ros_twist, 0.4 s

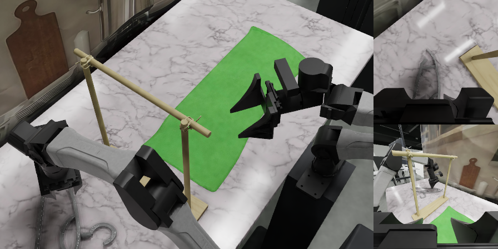R 207 -81 199, 66 74 -13, 75 -67 1, 74. L 467 280 78, 28 -12 -95, -55 -83 -5, 45. Camera -77 499 1021, 37 -48 -80, -79 -61 0

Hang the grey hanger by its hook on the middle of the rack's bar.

right_twist: {linear: {x: 0.000, y: 0.000, z: 0.000}, angular: {x: 0.00, y: 0.00, z: 0.00}}
right_gripper: {position: 0.074}
left_twist: {linear: {x: -0.002, y: -0.002, z: 0.000}, angular: {x: 0.00, y: 0.01, z: 0.01}}
left_gripper: {position: 0.045}
